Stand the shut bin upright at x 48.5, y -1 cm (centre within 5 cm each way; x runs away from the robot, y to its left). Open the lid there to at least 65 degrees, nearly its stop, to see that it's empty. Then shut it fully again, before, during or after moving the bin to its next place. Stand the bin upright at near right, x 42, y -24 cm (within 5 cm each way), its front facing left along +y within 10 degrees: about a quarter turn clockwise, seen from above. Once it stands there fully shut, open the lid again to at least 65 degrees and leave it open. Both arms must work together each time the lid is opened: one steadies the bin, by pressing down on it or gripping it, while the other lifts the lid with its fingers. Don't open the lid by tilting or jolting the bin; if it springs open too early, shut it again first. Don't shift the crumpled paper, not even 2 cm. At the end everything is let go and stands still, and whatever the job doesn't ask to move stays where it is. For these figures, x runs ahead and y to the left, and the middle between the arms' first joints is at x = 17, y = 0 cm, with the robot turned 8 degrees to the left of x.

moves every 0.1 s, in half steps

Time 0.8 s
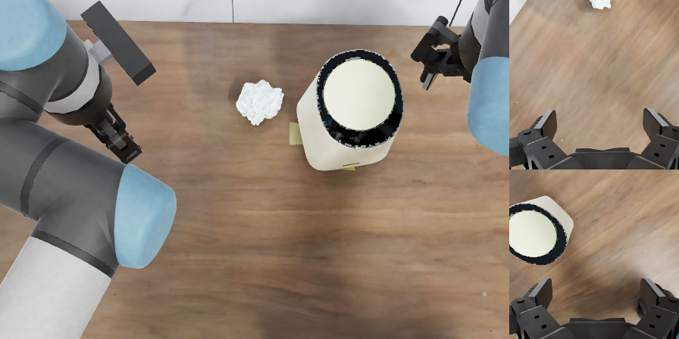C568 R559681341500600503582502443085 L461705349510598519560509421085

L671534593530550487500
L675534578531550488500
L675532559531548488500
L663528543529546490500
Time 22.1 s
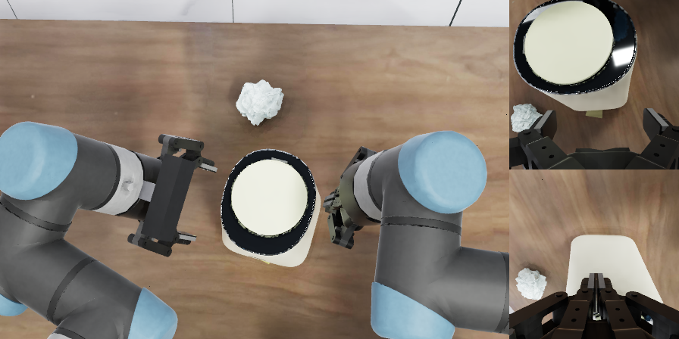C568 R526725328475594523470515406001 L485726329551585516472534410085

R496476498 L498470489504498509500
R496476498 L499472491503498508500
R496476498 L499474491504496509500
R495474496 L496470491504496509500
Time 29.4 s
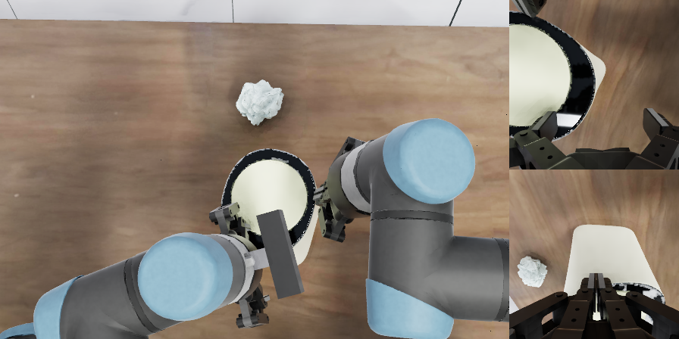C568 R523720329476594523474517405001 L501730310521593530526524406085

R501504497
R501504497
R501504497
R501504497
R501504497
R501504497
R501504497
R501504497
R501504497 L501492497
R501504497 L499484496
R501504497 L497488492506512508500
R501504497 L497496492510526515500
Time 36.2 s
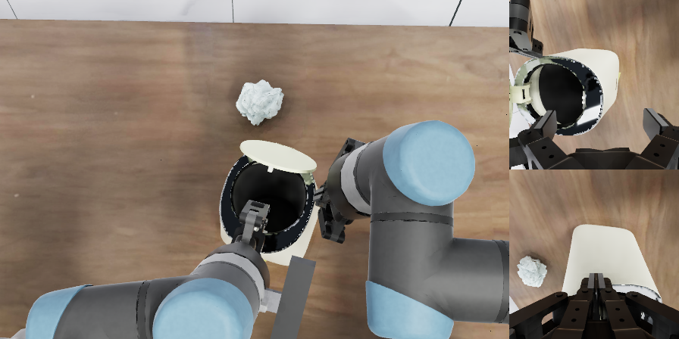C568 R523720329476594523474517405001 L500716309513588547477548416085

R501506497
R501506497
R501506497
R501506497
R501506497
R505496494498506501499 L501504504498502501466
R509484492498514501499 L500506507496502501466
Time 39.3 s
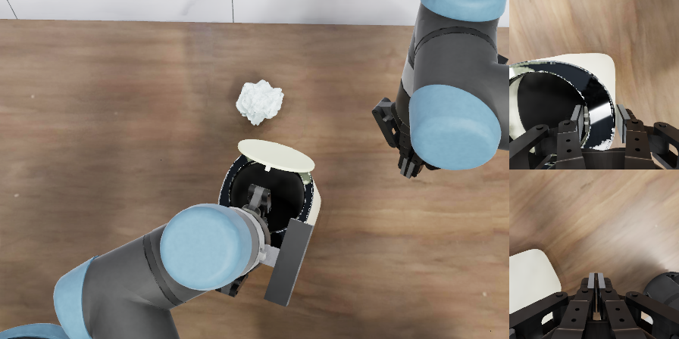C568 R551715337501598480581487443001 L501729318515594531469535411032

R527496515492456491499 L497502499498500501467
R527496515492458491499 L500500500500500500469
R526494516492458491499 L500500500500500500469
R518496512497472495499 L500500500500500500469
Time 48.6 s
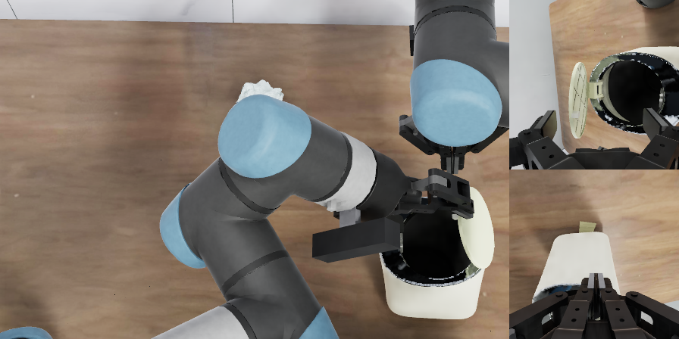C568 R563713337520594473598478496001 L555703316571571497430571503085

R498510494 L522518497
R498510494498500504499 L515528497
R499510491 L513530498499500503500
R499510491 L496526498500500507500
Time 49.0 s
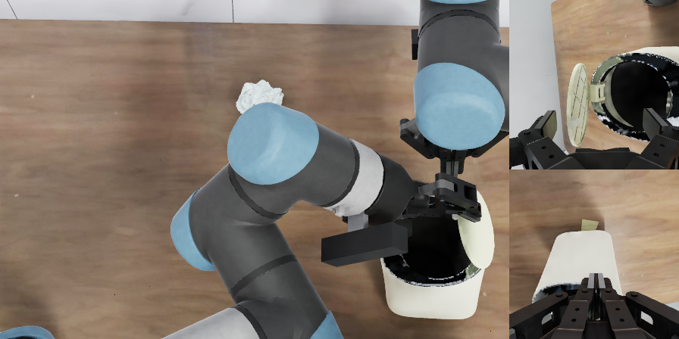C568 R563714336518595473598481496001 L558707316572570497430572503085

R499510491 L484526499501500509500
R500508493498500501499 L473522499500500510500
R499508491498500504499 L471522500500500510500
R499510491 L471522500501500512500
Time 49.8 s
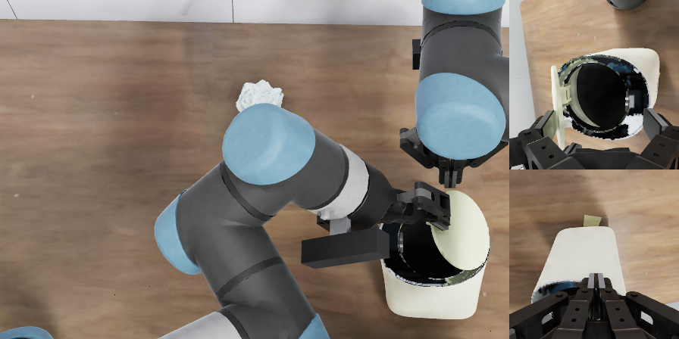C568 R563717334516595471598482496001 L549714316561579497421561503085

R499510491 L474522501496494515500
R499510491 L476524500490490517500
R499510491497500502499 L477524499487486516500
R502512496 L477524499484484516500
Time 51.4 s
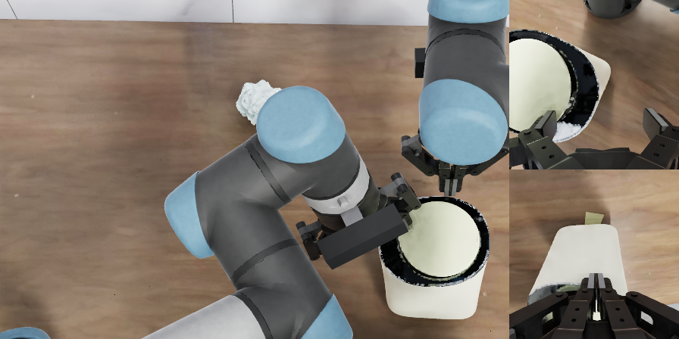C568 R563720332514594470599484496001 L539726316537592488413530461085

L494508502493490507500
L494508502493490507500
R499502498 L494508502495492506500
L497508502496492505500
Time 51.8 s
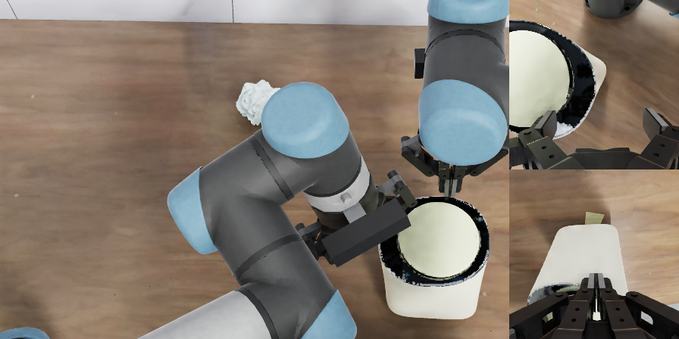C568 R563720332514594470599484496001 L538727316534593487414525455085

L498508501497494502500
L500508500
L500508500
L501508502
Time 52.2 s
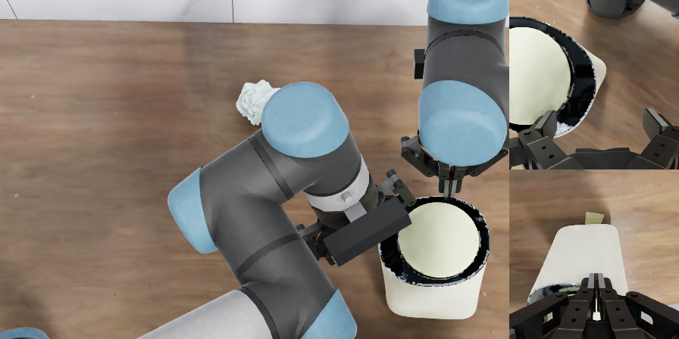C568 R563720332514594470599484496001 L538727316534593486415525454085

L501510502
L502512499
L500510500
L500510500
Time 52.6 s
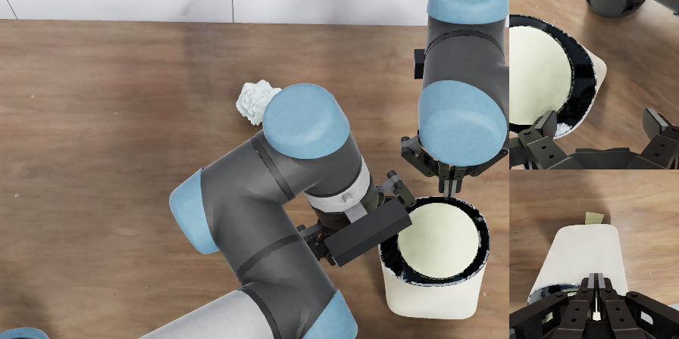C568 R563720332514594470599484496001 L538728316534593486415525453085

L500508500
R499502498 L502510499
L502510499
L501512497
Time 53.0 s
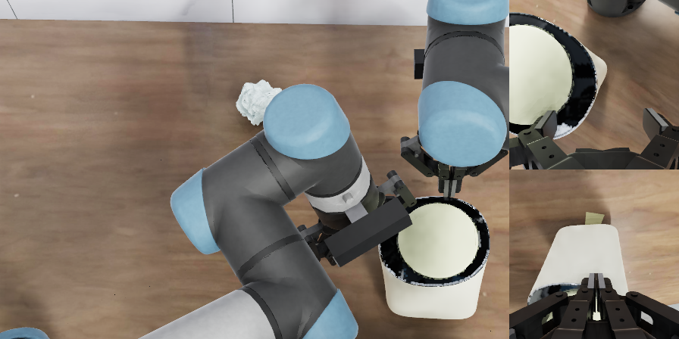C568 R563720332514594470599484496001 L539729316534593486415525453085

L499510498
L499508498
L500506500
L499504498
L499504498
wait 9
L497494499
L496486501
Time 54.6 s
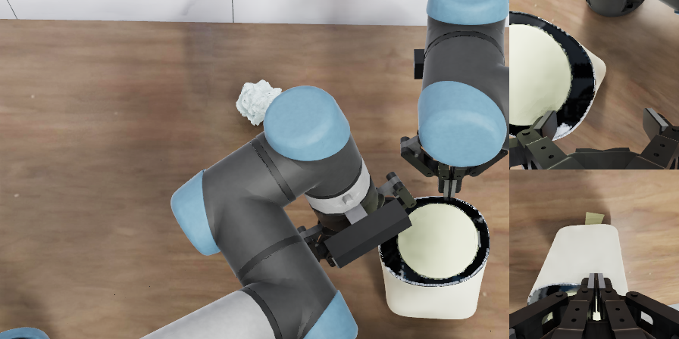C568 R563720332514594470599484496001 L538729316534593486415524453085

L493490500509514499500
L492498503518526495500
L491504504525536490500
L491504504525536487500
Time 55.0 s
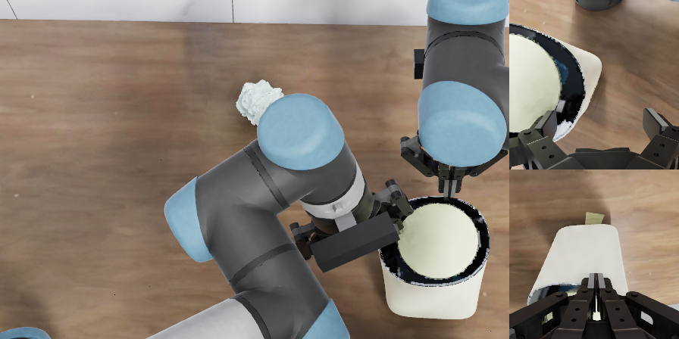C568 R563720332514594470599484496001 L537730316534593490410530469085

L492504503525536487500
L492504503525536490500
R499504498 L492502503525536490500
R498504497 L492502503525536490500
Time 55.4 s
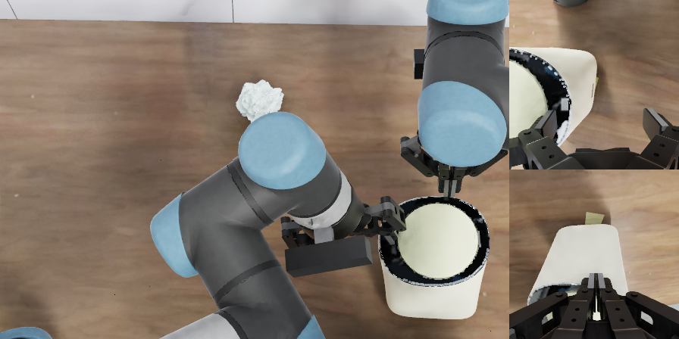C568 R563720332514594470599484496001 L535731317538592496408538495085

R498504497 L498508501517524493500
R499504496 L504514502509510496500
R501504497 L508508502
R499504496 L508502502
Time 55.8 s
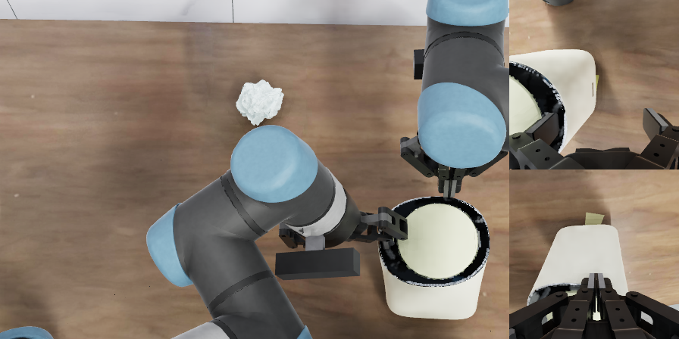C568 R563720332514595470599484496001 L535734317540592498409540504085

R498504497 L512494499
R498504497 L514492500
R499504498 L517490500
R499504498 L516492501
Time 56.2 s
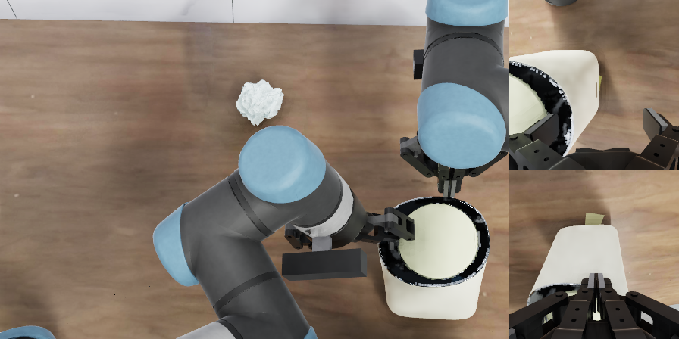C568 R563720332514595470599484496001 L537733316540592498408540504085

R499504498 L513490501501500497500
R498504497 L508486502499500496500
R499504498 L507482503500500493500
R499504498 L505478504500500493500
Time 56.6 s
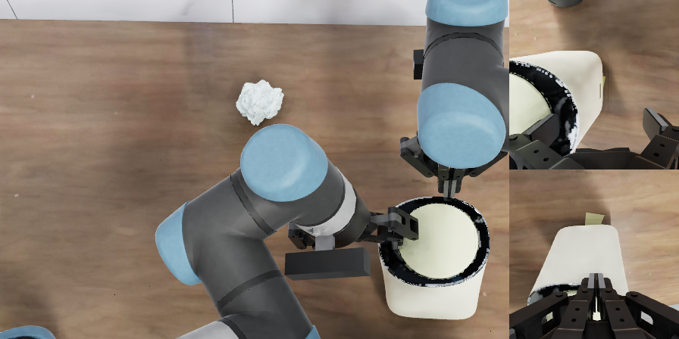C568 R563720332514595470599484496001 L538733316541591498409541504085

R499504498 L505472504500500493500
R498504497 L505468504
R498504497 L507462503
R499504498 L507462503
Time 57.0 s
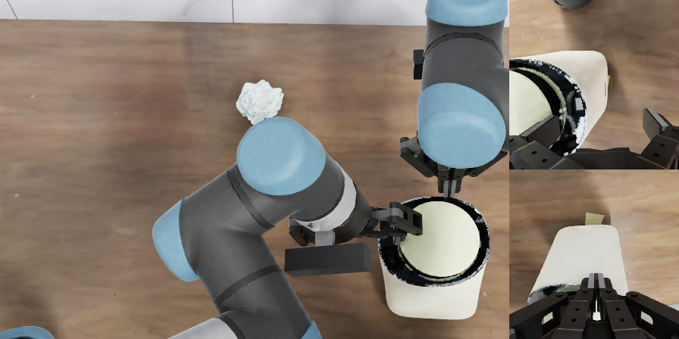C568 R563720332514595470599484496001 L539729316543590497410543504085

R501504497 L507468503
R499504496 L507470503
R498504497 L507470503
R498504497 L507468503
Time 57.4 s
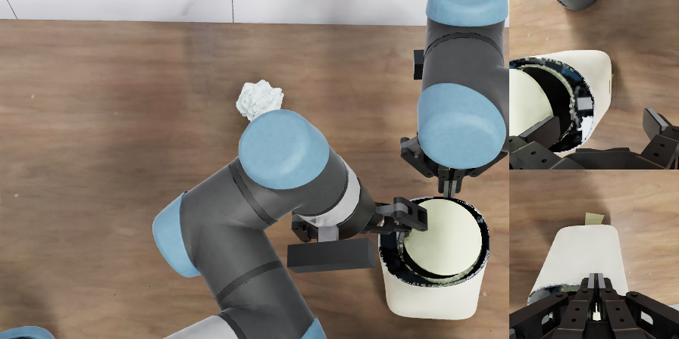C568 R563720332514595470599484496001 L539725316543590497410543504085

R499504498 L508472502
R499504498 L508474502
R499504498 L507474500
R499504498 L506474501
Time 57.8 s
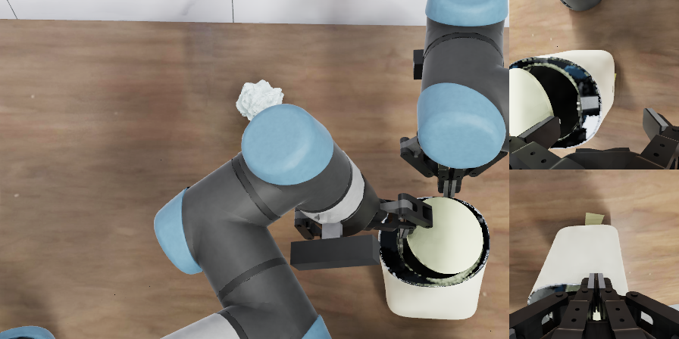C568 R563720332514595470599484496001 L540722316543590497410543504085

R499504498 L506480501
R499504498 L501482502
R499504498 L498482501502500496500
R499504498 L498480501
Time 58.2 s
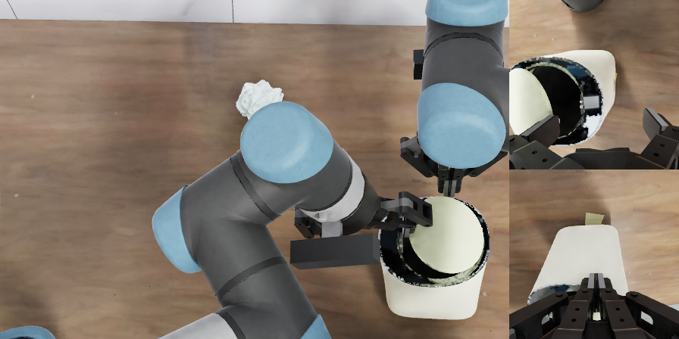C568 R563720332514595470599484496001 L540721316543590497410543504085

R499504498 L499482503
R499504498 L498484504501500494500
R499504498 L497484502
R499504498 L497484502
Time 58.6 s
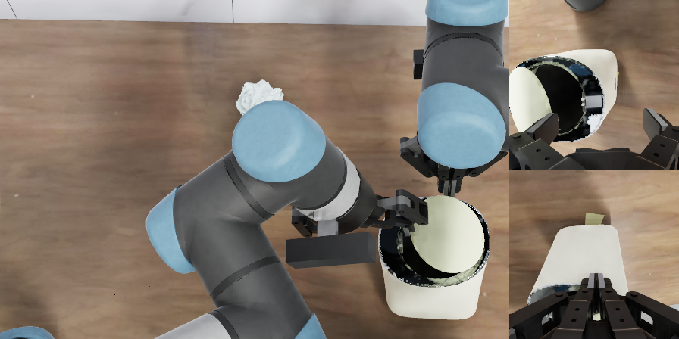C568 R563720332514595470599484496001 L539719316545589498411545504085

R499504498 L498488501
R499504498 L499488503
R499504498 L498486501501500494500
R499504498 L497486502
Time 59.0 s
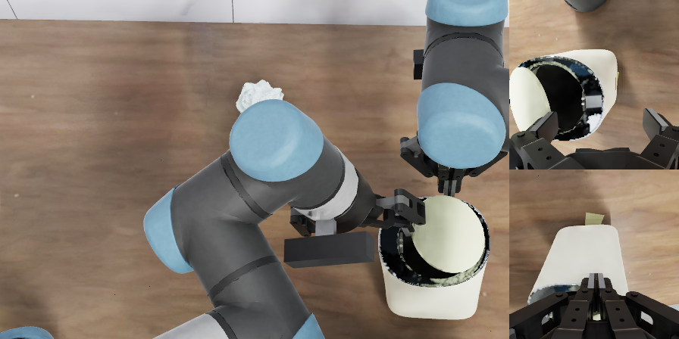C568 R563720332514595470599484496001 L539719316546589498411546504085

R499504498 L497486502
R499504498 L498488504
R499504498 L497486502
R499504498 L497486502501500494500
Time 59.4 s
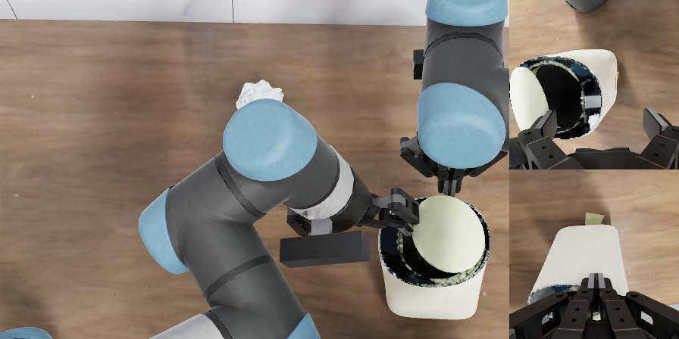C568 R563720332514594470599484496001 L538718316546589498412546504085

R499504498 L497484502
R499504498 L498486504
R499504498 L499488503
R499504498 L501488502
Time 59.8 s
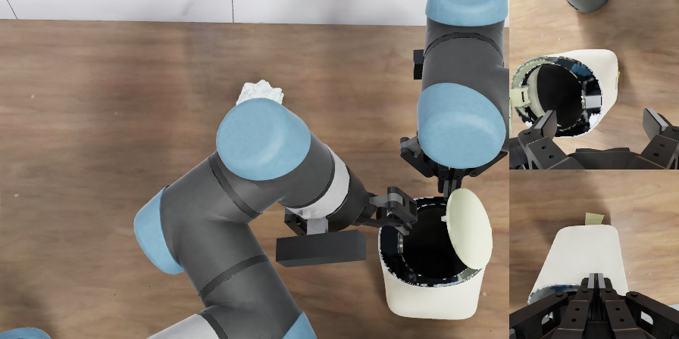C568 R563720332514594470599484496001 L538718316547588497412548504085

R499504498 L501488502
R499504498 L501488502
R499504498 L501490502
R499504498 L501492502
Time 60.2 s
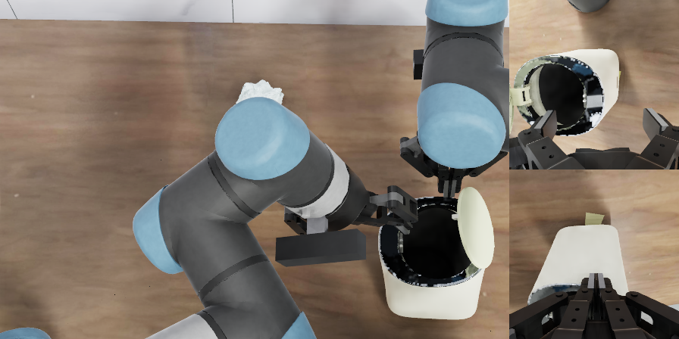C568 R563720332514595470599484496001 L538717316548588498412548504085

R499504498 L501496502
R499504498
R499504498
R499504498
R499504498
R499504498
R499504498
R497492499 L496490501
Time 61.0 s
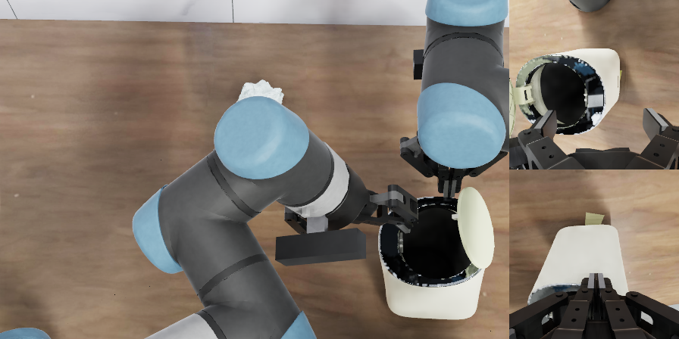C568 R563720332514594470599484496001 L538716317548587498413548504085

R495482503 L493482500
R496480505 L491482501
R496480508500502500540 L491480501
R495478511500502500540 L488478501
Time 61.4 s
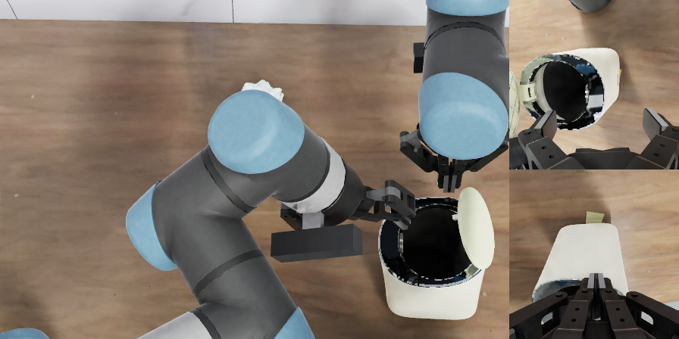C568 R562717333514594470599484495008 L536713317548587498413548504085

R494474512500500500540 L487470499
R494474512500500500540 L487472499
R494474512500500500540 L488472501
R494474512502500499540 L488472501
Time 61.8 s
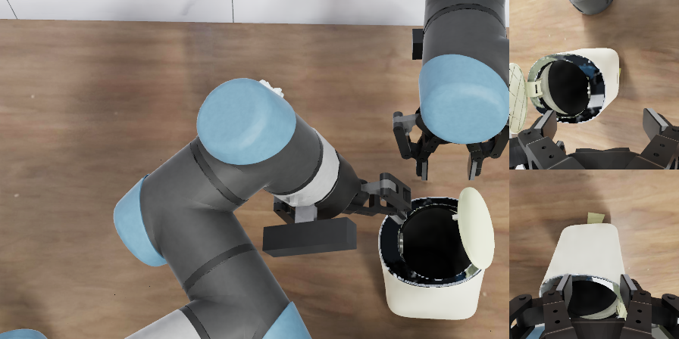C568 R561712335513594470599484495053 L534708317548587498413548504085

R494474512500500500537 L487472499
R494474512500500500526 L487472499
R497482509500500500515 L490482500
R499490506 L496492501
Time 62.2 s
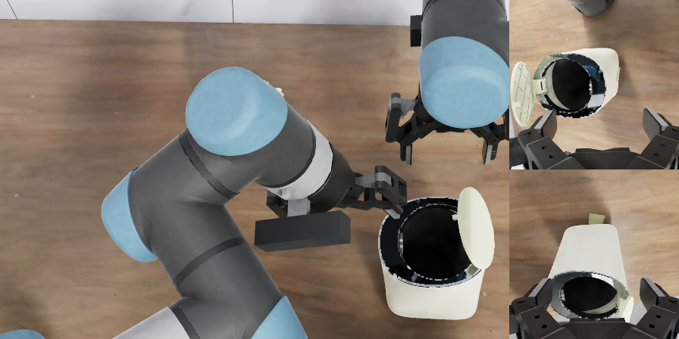C568 R560709337514594470599484495085 L532704317548587498413549504085

hold
hold
hold
hold
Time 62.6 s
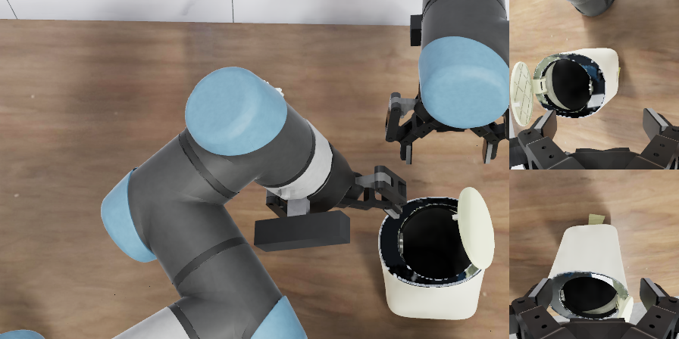C568 R560709337514594470599484495085 L532704317548587498413548504085

hold
hold
hold
hold
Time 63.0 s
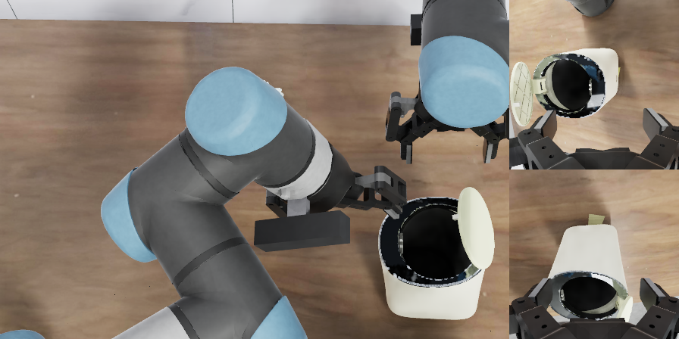C568 R560709337514594470599484495085 L532704317548587498413548504085

hold
hold
hold
hold
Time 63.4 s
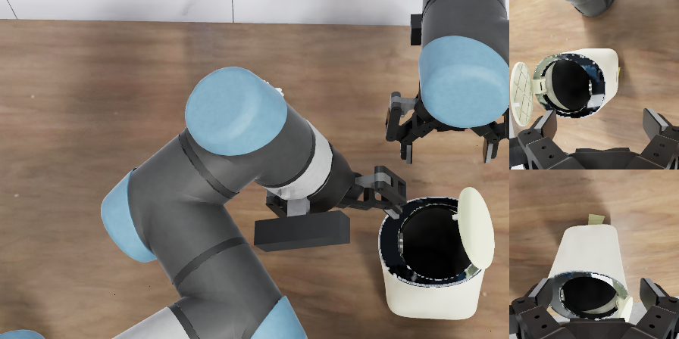C568 R560709337514594470599484495085 L532704317548587498413548504085

done
